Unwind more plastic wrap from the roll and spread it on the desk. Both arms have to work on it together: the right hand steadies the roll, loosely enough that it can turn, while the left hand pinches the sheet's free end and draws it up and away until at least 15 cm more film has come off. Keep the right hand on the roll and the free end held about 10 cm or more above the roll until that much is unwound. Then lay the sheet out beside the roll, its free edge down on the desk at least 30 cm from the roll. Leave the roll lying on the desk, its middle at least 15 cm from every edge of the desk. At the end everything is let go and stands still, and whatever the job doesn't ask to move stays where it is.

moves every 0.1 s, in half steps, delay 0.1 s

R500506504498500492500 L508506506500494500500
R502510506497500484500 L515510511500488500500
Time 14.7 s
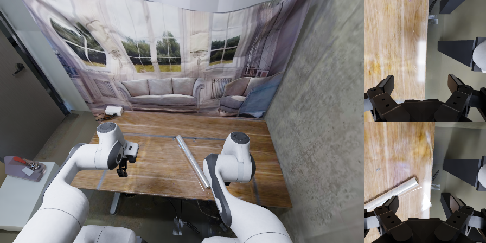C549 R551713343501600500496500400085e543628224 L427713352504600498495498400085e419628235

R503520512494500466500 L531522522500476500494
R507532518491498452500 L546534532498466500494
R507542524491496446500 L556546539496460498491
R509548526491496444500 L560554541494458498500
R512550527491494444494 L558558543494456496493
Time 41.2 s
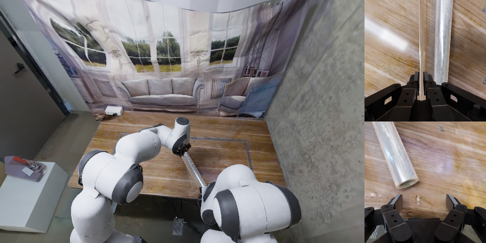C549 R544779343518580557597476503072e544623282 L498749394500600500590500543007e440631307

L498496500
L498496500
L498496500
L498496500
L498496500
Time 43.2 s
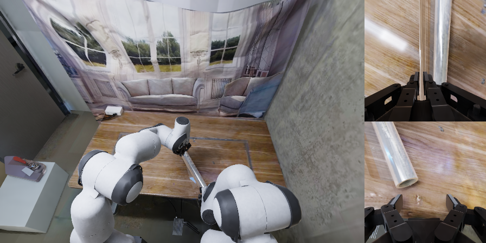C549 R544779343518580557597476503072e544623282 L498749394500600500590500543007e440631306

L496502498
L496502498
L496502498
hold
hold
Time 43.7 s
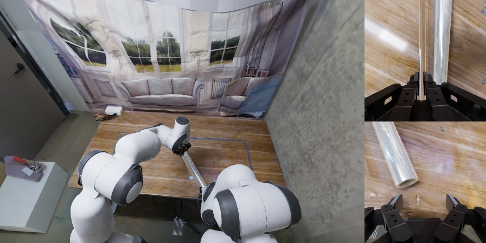C549 R544779343518580557597476503072e544623282 L498749394500600500590500544007e440631306

hold
hold
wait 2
R488500505504500500500
R476502509508500500500
R465504512510498501494
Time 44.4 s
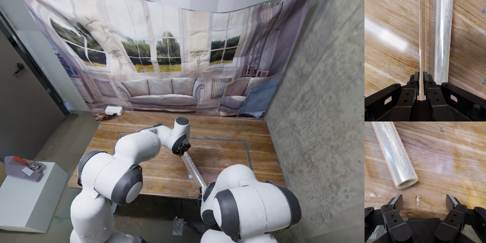C549 R544779344519579558597475502072e544623282 L497749394500600500590500544007e440631306

R453506513510496501494
R453508521508498502490
R458510530504500504500
R464508536502500504490
R468508540500500504494
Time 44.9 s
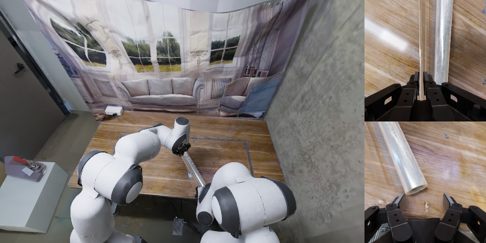C549 R539780347519576562597474502062e544624286 L497749394500600500590500544007e440631306

R476506529500500502494 L498490498
R481504519 L494480494
R482502509 L481464489
R482500507 L471450484
R476498507502500504500 L455432478498504500494
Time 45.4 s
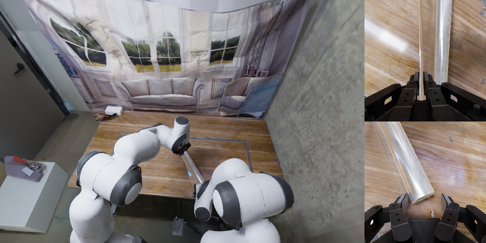C549 R537781351519577561597475502056e545625290 L497747394500600501590500544007e439630304

R470496508 L443420477498506500494
R472496508 L447430479496508498494
R468496510502500506500 L443428479496510498494
R466496510502500506500 L441430481494512496494
R466496510502502508500 L447436483494514496494
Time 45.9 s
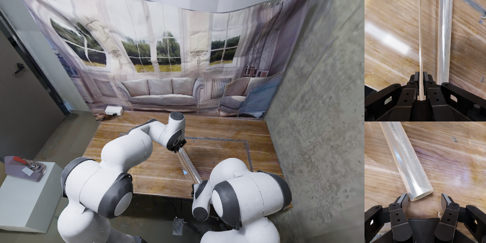C549 R533781351517577561597476503056e545625290 L488734393498600504590500543007e434625296

R463498510502502508500 L445432485492514494494
R459498510502502508500 L443430487492516494494
R457498510503502510500 L441428487492516494494
R453498511503502510500 L437428489492518492494
R451498513503502512500 L435428492494518492494
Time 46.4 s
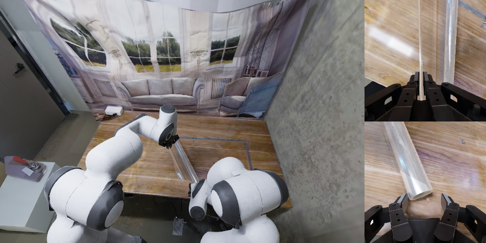C549 R528782352515577561598478503056e544626292 L477722393497600504592502538006e430622288

R451496513503504512500 L436430494494518492494
R447496513501504512500 L430444498492520492494
R445498511501504512500 L424454500492522492494
R447498511501502512500 L430466502492520492494
R444498509501502512500 L428488504492520492494
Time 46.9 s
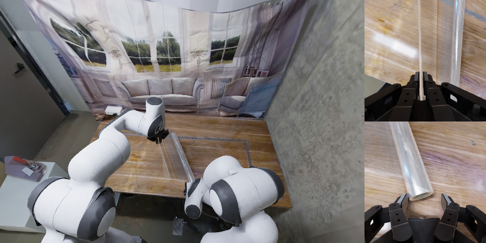C549 R520782353512578561598482503056e543627294 L462711394497600504595502531006e426621281

R446498509501504512500 L428506506492520492494
R446498509501504512500 L426520506494522492494
R447498511501504512500 L424534508494520492494
R447496511503504512500 L427546512496520492494
R447496513503504512500 L429554516496520492494
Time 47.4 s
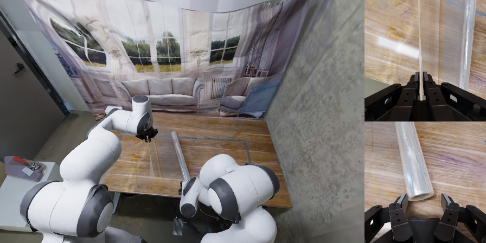C549 R512782354509579561599487503056e542628296 L446712396497600503597502524006e424621281

R459496510503502510500 L451546515496518492494
R459494512503502510500 L455552521496518494494
R459494512503504510500 L456560529496520494494
R455494513503504510500 L450568533496520494494
R451494513503504512500 L442578537494522494494
